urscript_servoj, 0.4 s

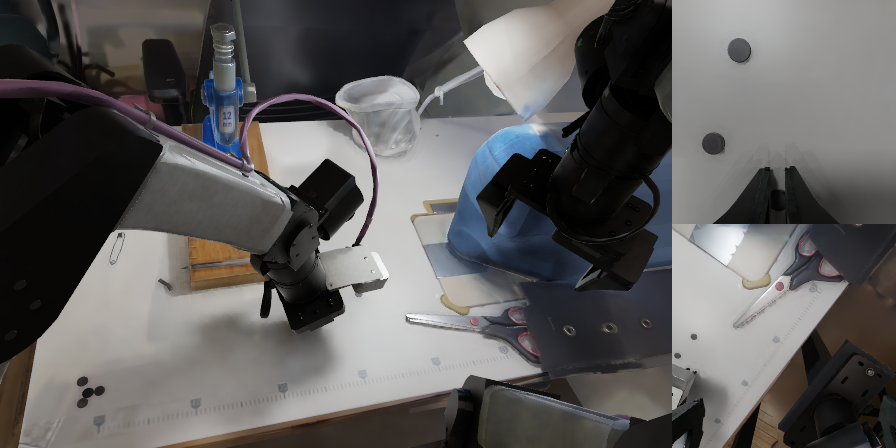R joints -25 61 69 -91 4 29, 136 -306 228, 8 -11 -99, -81 -58 1, 89. L joints -54 117 70 -24 10 28, 229 -131 14, 6 -35 -93, -99 -12 -1, 7. Camera -78 7 563, 62 -27 -74, -25 -96 14
servoj([-0.4331, 1.0668, 1.1974, -1.5855, 0.0722, 0.5112]) # right
rq_move(2) # right
servoj([-0.9425, 2.0401, 1.2179, -0.4193, 0.1660, 0.4802]) # left
rq_move(235) # left

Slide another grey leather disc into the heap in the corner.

rq_move(0) # right
servoj([-0.8703, 1.9291, 1.0228, -0.4137, 0.1670, 0.5548]) # left
rq_move(236) # left
